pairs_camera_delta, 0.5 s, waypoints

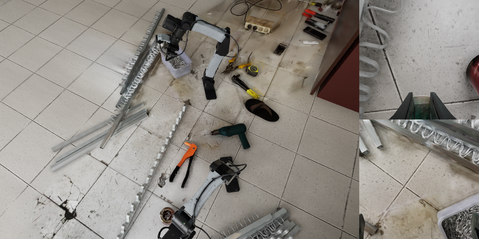R -77 -392 1402, -48 52 70, -12 -84 53, 98. L 11 513 1060, 1 60 80, -76 -52 39, 16. Camera 1282, 0 -53 -85

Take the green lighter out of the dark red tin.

R: position x=+0 y=+0 z=+0 | L: position x=-8 y=+33 z=+48 rotation rx=+7.4 ry=+8.6 rz=+7.4 grip=-6
